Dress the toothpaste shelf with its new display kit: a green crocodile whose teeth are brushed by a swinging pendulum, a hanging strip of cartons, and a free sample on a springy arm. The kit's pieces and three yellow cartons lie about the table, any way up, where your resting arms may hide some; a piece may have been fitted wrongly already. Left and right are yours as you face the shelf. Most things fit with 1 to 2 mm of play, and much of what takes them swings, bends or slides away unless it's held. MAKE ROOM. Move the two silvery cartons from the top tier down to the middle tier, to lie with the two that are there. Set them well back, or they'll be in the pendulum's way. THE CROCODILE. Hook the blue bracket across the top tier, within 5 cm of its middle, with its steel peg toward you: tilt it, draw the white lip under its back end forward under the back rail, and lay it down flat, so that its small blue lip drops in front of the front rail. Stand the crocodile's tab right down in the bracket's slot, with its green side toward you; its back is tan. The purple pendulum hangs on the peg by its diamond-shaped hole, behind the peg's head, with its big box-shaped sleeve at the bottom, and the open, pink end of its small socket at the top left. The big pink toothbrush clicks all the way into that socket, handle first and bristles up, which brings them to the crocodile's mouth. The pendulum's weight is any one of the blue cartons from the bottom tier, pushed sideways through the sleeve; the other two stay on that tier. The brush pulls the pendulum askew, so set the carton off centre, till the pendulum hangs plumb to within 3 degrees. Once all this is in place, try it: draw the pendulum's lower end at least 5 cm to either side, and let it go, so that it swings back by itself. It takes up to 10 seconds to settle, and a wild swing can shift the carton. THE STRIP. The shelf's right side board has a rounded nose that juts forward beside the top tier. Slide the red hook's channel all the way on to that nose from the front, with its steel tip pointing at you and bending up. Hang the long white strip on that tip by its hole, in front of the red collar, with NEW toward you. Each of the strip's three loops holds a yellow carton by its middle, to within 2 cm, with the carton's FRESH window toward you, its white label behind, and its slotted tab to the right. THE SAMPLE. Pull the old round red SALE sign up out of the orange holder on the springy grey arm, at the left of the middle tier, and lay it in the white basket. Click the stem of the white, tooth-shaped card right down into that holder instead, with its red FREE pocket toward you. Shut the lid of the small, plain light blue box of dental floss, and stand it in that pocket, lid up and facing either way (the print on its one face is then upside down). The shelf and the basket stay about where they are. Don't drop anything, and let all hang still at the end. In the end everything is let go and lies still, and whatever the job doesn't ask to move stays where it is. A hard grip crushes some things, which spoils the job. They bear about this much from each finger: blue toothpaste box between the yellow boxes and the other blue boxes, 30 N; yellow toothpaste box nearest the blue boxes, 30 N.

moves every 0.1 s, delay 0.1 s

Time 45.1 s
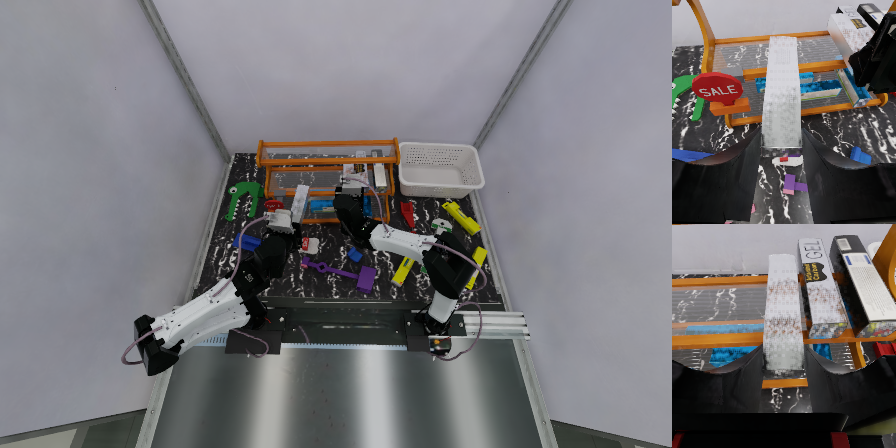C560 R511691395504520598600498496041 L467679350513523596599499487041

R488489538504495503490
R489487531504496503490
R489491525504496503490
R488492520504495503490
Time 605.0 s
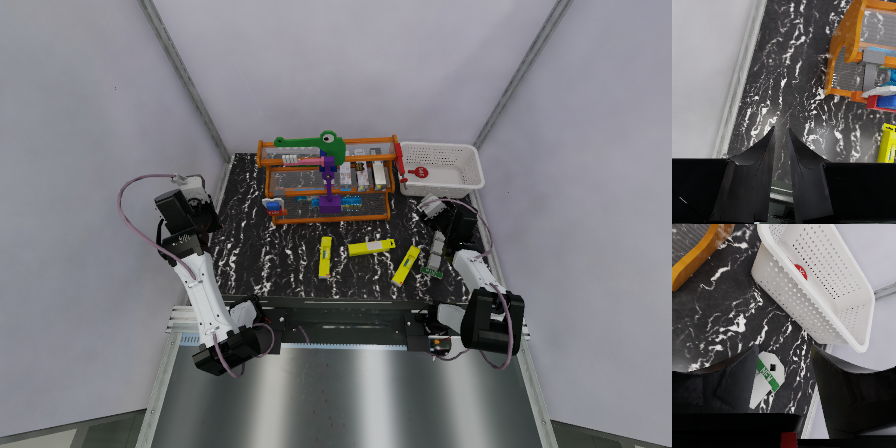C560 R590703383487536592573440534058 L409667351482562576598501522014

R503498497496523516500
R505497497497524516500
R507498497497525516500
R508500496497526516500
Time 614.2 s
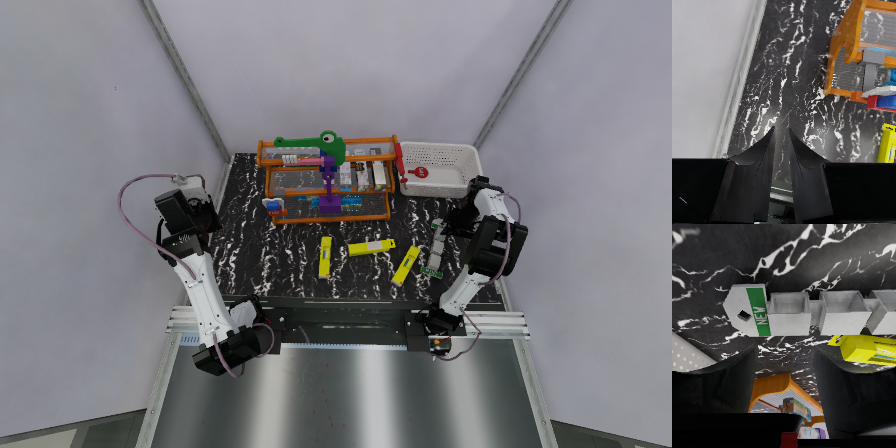C560 R608728372500600499463499407058 L409667351482562576598501522014

R499519496498500500500
R499516496
R499513496
R498510495
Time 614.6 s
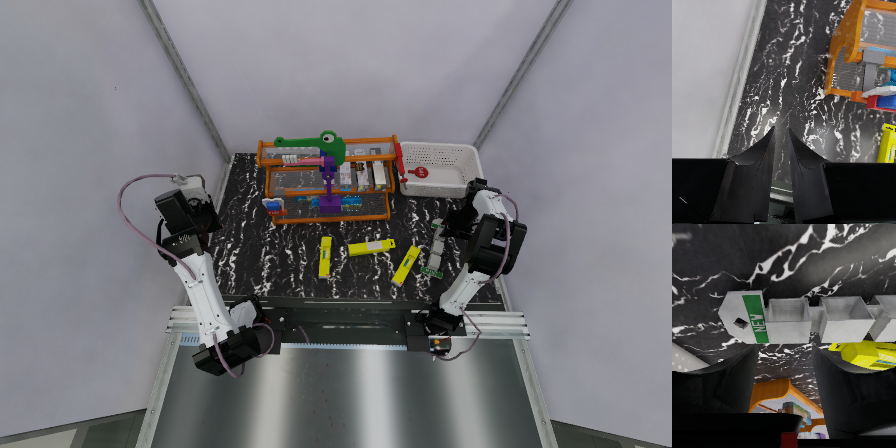C560 R608731372500600498463498407058 L409667351482562576598501522014

R498508495
R498508494
R498508494
R498508494
R498508494
R498508494
R499507496
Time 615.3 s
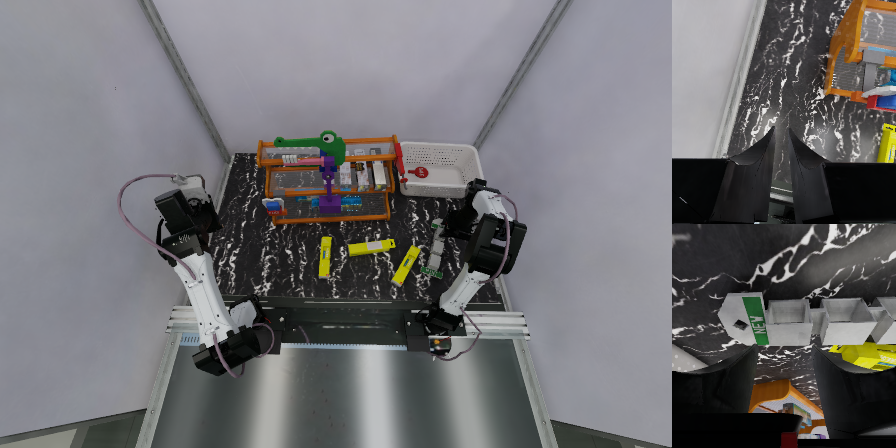C560 R608732371500600498463498407058 L409667351482562576598501522014

R499503498
R500501500
hold
hold
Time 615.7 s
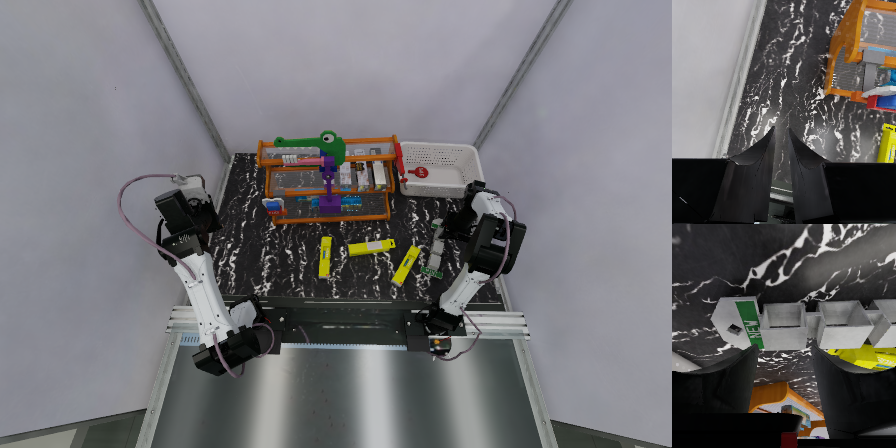C560 R608733371499600498463498407058 L409667351482562576598501522014

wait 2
R501503501
R502506503
R502508503
R501511502
R501510501
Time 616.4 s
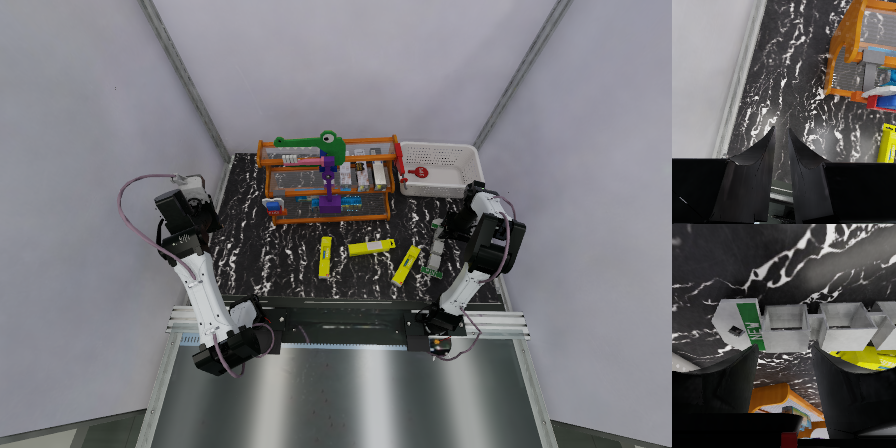C560 R608734371499600498463498407058 L409667351482562576598501522014

R500510500
R501510500
R500510499
R501508500
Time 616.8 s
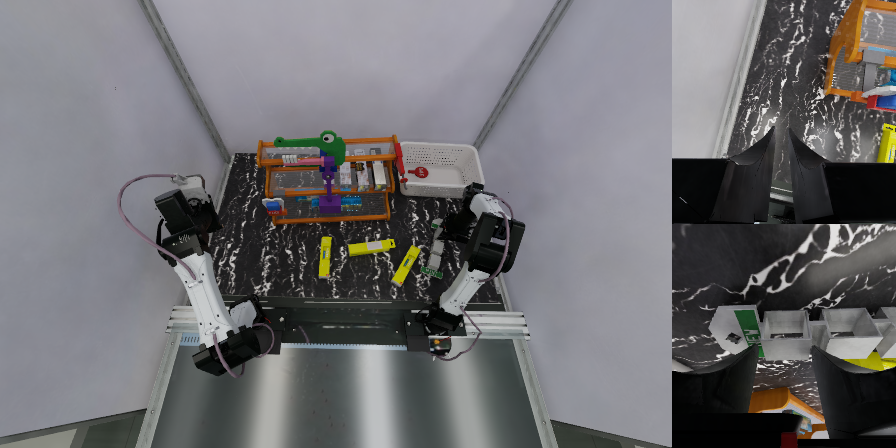C560 R608737371499600498463498407058 L409667351482562576598501522014

R501505501
R501503501
R501502501
R500502500
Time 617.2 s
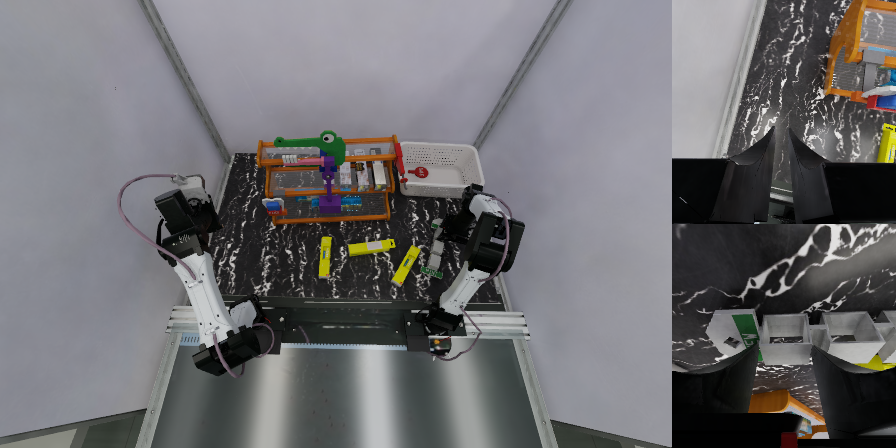C560 R608738371499600498463498407058 L409667351482562576598501522014

R500502500
R500502500
R501502500
R501502499
R501502499
R500502500
R500502500
R500502499
R501502499
R501502499
R500502499
R500502500
R500502500
R501502499
R501502499
R501502500
R500502500
R500502500
R500502500
R501502499
R501502500499500500460
R501502500499500500460
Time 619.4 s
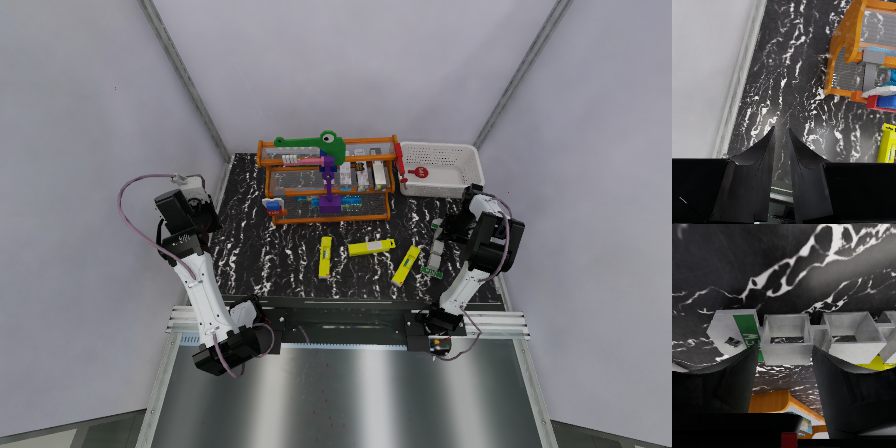C560 R608738371499600498462498407052 L409667351482562576598501522014

R500502500499500500460
R501502500500500500460
R501502500500500500460
hold
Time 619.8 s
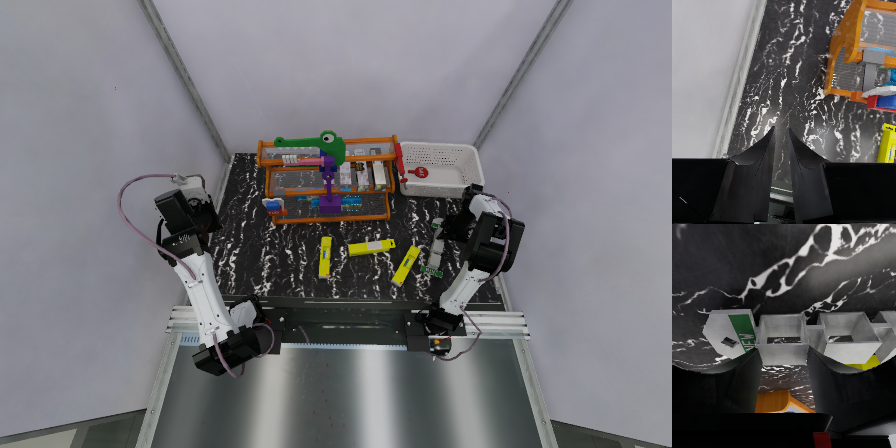C560 R608738371499600498462498407047 L409667351482562576598501522014

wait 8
R498487499501498500490 L514504496500499500540
R495473499502497499490 L528509492500498499540
R493459499504496498490 L540513488500496499540
R493459500505496498490 L528510489500494499514
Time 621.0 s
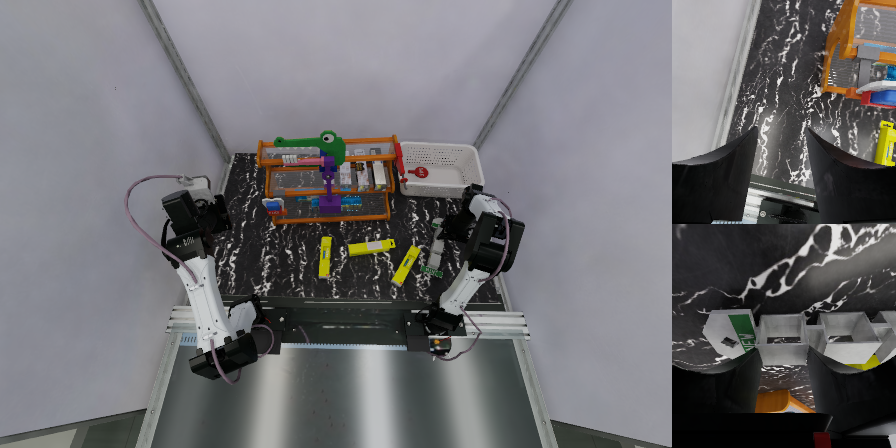C560 R608738370499600497462497407047 L415668350484562577598502519055

R493447504510494498490 L522511488499492499509
R491440508515492498490 L520516488498491498500
R488435510518490498490 L529522486497493498500
R488442510516490498490 L523519487497494499500
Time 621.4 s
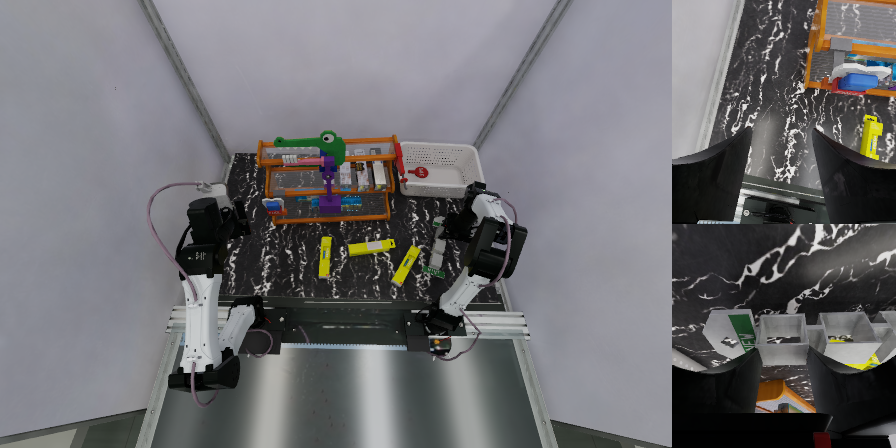C560 R607730369500600501464501407047 L427670347486560579599501517065

R486442510516489499490 L519516487499492499500
R485442509517489499490 L519514487501492500500
R484437509519488500490 L527518487502495500500
R486442509517490499490 L520515489501495500500
